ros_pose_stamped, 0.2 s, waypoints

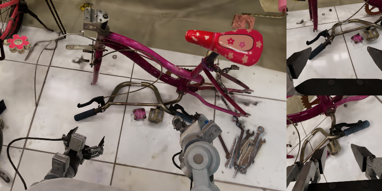R 394 -103 205, 55 17 -82, -40 -80 -44, 47. L 291 207 230, 79 -12 -60, -16 -99 -1, 101. Camera 109 -14 1196, 34 6 -94, 18 -98 0
right_pose: {position: {x: 0.3939, y: -0.1027, z: 0.2053}, orientation: {x: -0.915, y: 0.267, z: -0.252, w: 0.167}}
right_gripper: {position: 0.0466}
left_pose: {position: {x: 0.2913, y: 0.2074, z: 0.2300}, orientation: {x: 0.891, y: -0.074, z: 0.446, w: 0.030}}
left_gripper: {position: 0.1014}

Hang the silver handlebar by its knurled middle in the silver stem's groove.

right_pose: {position: {x: 0.4038, y: -0.0889, z: 0.2010}, orientation: {x: -0.909, y: 0.297, z: -0.227, w: 0.182}}
right_gripper: {position: 0.0453}
